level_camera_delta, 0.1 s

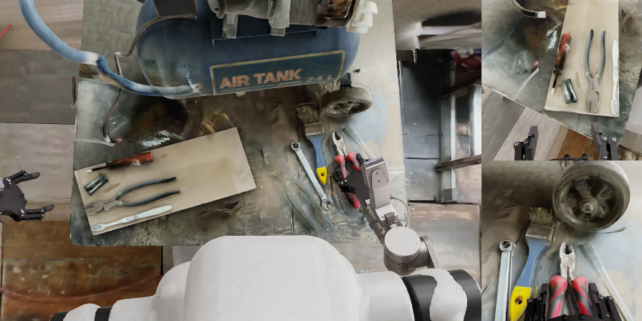R 253 1083 189, -26 57 78, 95 0 32, 53. L -422 977 109, 63 71 33, 47 -1 -88, 70. Camera 1100, 0 98 18, 100 0 0

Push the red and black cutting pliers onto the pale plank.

R500500500500500500459 L500500500500500500501
